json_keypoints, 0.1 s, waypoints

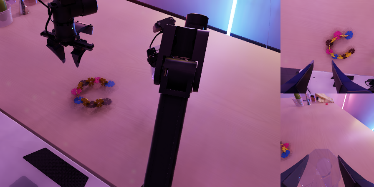R 492 16 90, 29 79 -54, 94 -35 -1, 76. L 269 194 107, -2 1 -100, 17 -99 -1, 45. Camera -268 -476 707, 60 45 -66, 60 -80 0
{"right": {"points": [457.1, -79.0, 154.8, 446.7, 32.7, 90.7, 536.5, -0.8, 89.3]}, "left": {"points": [270.6, 193.3, 227.1, 274.1, 162.2, 106.9, 263.3, 225.9, 107.4]}}

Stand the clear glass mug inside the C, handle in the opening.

{"right": {"points": [457.3, -79.4, 154.3, 465.6, 25.6, 90.4, 517.6, 6.4, 89.8]}, "left": {"points": [268.6, 214.8, 228.9, 271.0, 183.1, 108.6, 260.8, 248.2, 109.2]}}
